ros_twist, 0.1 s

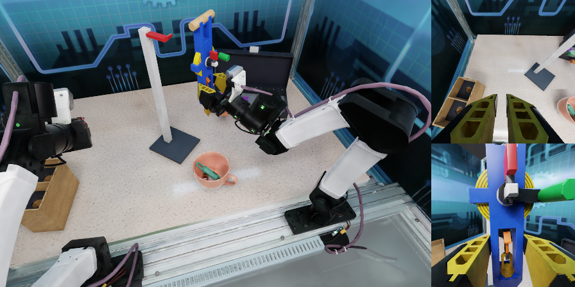R 331 -55 301, 77 56 31, 58 -81 4, 48. L 248 286 277, 77 1 -64, 0 -100 0, 15. Camera -225 73 694, 64 -17 -75, -26 -96 0

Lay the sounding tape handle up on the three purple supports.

right_twist: {linear: {x: -0.008, y: -0.128, z: -0.023}, angular: {x: -0.28, y: 0.14, z: 0.10}}
right_gripper: {position: 0.004}
left_twist: {linear: {x: 0.000, y: 0.000, z: 0.000}, angular: {x: 0.00, y: 0.00, z: 0.00}}
left_gripper: {position: 0.014}
